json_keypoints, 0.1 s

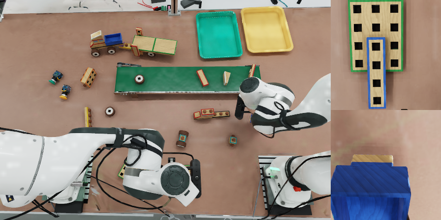R 241 -443 63, -14 -48 -87, 96 -27 -1, 53. L -30 14 181, 1 3 -100, -100 -1 -1, 53. Camera -22 4 1024, 31 4 -95, 1 -100 -4
{"right": {"points": [257.3, -385.6, 166.6, 205.6, -433.6, 62.9, 275.6, -452.9, 62.4]}, "left": {"points": [-31.5, 10.5, 301.2, -66.9, 13.4, 180.9, 6.0, 14.2, 181.5]}}

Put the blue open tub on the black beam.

{"right": {"points": [264.8, -317.9, 219.7, 241.5, -375.4, 115.7, 273.5, -379.3, 115.7]}, "left": {"points": [-24.1, 24.0, 297.4, -61.2, 23.8, 177.6, 12.1, 24.6, 177.3]}}
